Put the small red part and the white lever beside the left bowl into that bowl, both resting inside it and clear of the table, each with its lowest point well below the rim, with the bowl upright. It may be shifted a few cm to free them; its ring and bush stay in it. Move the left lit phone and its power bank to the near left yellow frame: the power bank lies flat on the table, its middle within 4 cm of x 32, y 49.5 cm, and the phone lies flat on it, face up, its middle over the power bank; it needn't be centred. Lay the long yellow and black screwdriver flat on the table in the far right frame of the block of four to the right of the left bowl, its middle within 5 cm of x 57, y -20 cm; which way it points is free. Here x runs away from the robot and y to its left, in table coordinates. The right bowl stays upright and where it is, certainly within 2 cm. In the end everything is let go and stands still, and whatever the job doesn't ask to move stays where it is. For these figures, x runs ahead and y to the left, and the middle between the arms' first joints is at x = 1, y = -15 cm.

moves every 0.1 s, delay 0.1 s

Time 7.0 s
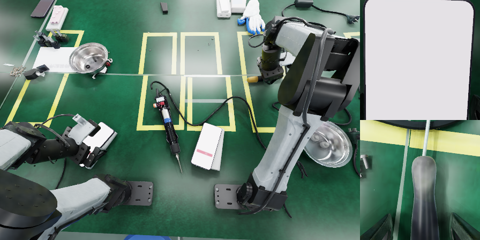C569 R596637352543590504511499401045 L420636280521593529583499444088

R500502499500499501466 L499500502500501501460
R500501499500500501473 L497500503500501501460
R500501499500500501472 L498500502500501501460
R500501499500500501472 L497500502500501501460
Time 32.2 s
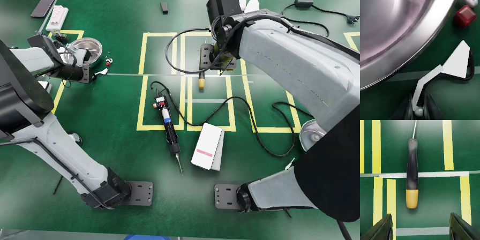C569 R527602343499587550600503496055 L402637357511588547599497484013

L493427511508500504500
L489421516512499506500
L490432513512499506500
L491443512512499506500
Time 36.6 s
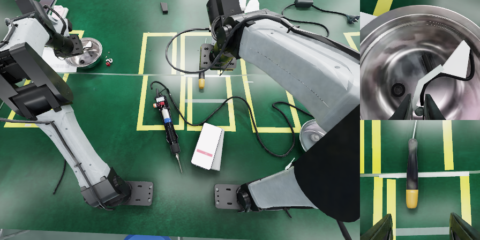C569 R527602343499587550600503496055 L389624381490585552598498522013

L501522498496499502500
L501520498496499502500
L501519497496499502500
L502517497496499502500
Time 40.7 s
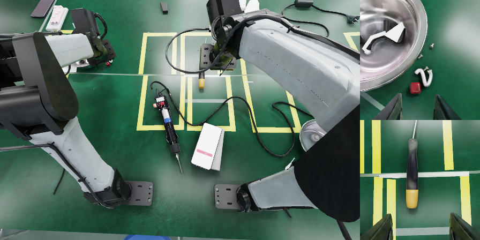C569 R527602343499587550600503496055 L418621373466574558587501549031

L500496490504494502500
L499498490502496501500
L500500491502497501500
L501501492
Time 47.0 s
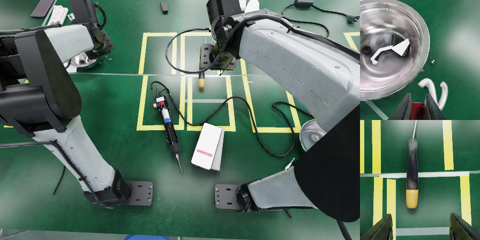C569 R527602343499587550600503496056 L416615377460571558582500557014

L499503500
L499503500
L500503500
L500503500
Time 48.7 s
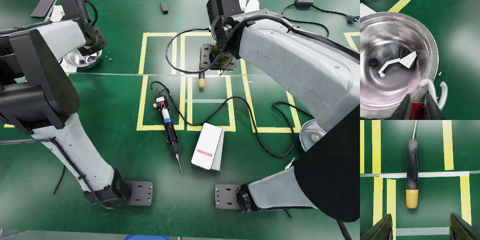C569 R527602343499587550600503496056 L409613379460571558583501556014

L463508514495511497500
L459507514495511497500
L460506515495512497500
L461506516496513497500
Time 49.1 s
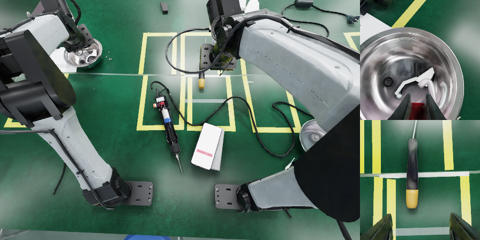C569 R527602343499587550600503496056 L396613383465574557586502551014

L467517515497513497500
L472527513497511497500
L483530508497509496500
L493533505497507497500
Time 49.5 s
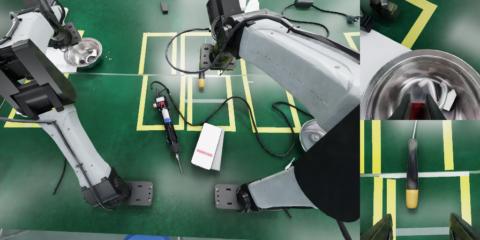C569 R527602343499587550600503496056 L383618388471577557590502543014

L498529502499505497500
L499525502500504498500
L499525498498503497500
L500532494496503496500
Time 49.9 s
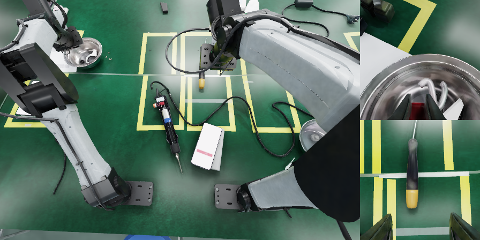C569 R527602343499587550600503496056 L383620391472575560591502541014

L500534494496503496500
L500535493496502496500
L500535493495502496500
L500534493495502496500
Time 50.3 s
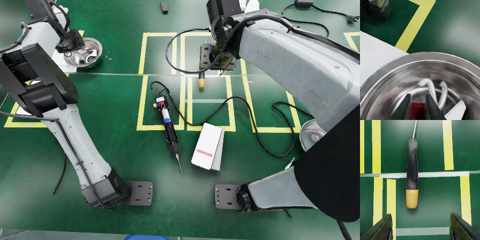C569 R527602343499587550600503496056 L383623391472575560591502540014

L499533493496502497500
L499530493496502497500
L500528492496502497500
L500525492496502497500
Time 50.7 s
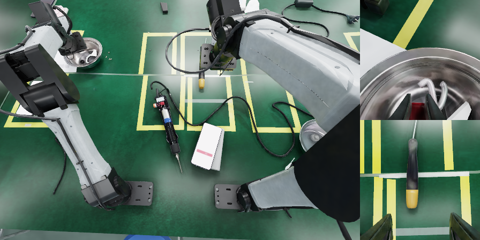C569 R527602343499587550600503496056 L383627391472575560592502540014

L500524492496502496514
L500522492496502496513
L500522493496501497508
L499522492496501497500
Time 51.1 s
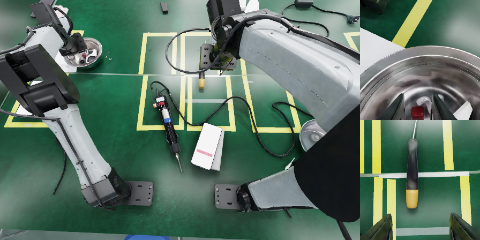C569 R527602343499587550600503496056 L383627391473575560592502540026

L499520493496501497500
L499515494497501498500
L500507497
hold
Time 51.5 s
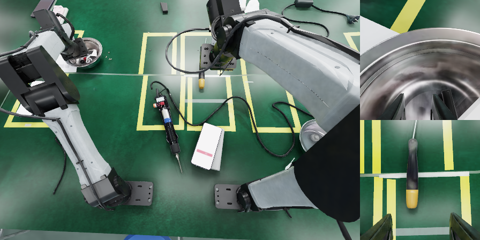C569 R527602343499587550600503496056 L383633389475578557592501539026

L502498501
L501498500
L501498500
L501498501
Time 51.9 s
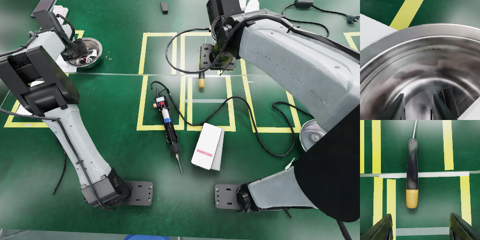C569 R527602343499587550600503496056 L383633389475578557592501539026

L501498501
L501498501
L501498501
L500498501
L500498501
L500498501
L500497501
L500498501
L500498501
L499498501
L499498501
L499497501
L499498501
L500498501
L500498501
L499498501
L499498501
L499498501
L500498501
L499482502502500501500
L498465504504500502500
L499446502506500502500
L501429501508500503500
L511422485506500502500
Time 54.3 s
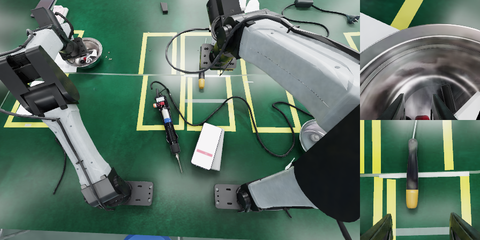C569 R527602343499587550600503496056 L383631388476580555592501539026

L509429489507500503500
L517435475503500501500
L522457467498500499519
L525473464495500497519
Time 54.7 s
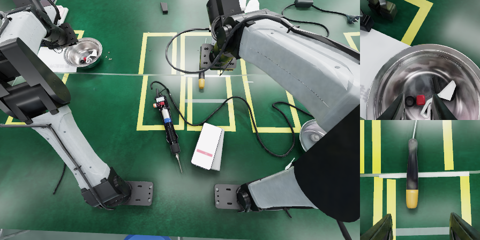C569 R527602343499587550600503496056 L386612383475577558592501539031

L523476471496500498509
L521477476
L516479482499499500500
L514481484499499499526
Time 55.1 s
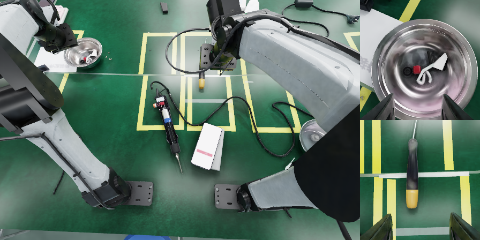C569 R527602343499587550600503496056 L391607374478581554592500538044

L512483485500499499526
L511484486500499500512
L511484487
L511483488500499500500
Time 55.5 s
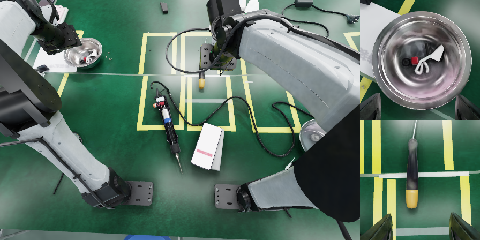C569 R527602343499587550600503496056 L394605371479583552592500538070

L510484487
L510484488
L509485488500499500500
L508486490
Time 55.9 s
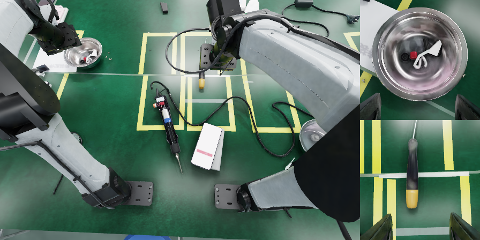C569 R527602343499587550600503496056 L396604368479584551592500538070

L507488493
L506488494
L505488494
L505488494
L505488494
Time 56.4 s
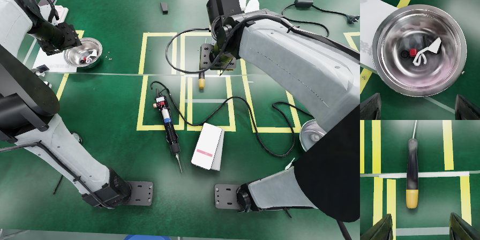C569 R527602343499587550600503496056 L396603367480584550592500538070

L504489496
L503493498
L501500498
L500504499
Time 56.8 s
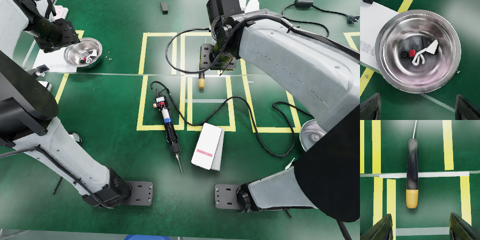C569 R527602343499587550600503496056 L397599367479583552592500539070

L500504499
L500502500
L500502500
hold
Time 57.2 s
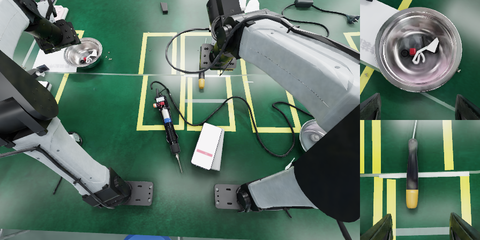C569 R527602343499587550600503496056 L397600366479583551592500539070

hold
hold
hold
hold
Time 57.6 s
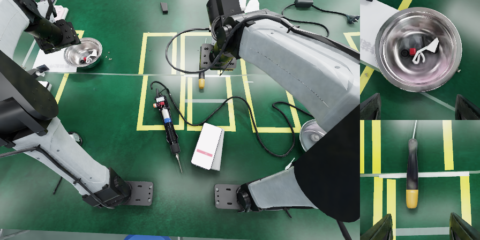C569 R527602343499587550600503496056 L397600366479583551592500539070

hold
hold
hold
hold
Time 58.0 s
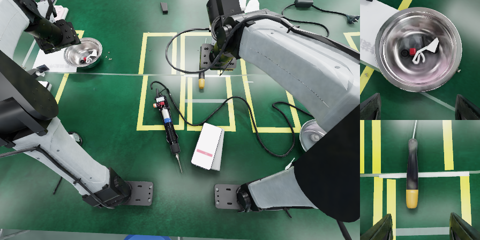C569 R527602343499587550600503496056 L397600366479583551592500539070

hold
hold
hold
hold
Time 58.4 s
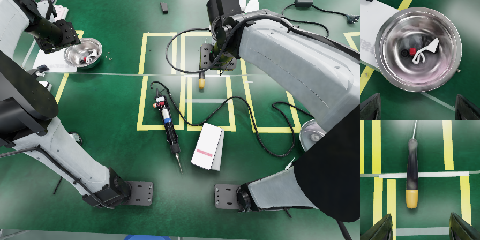C569 R527602343499587550600503496056 L397600366479583551592500539070

done
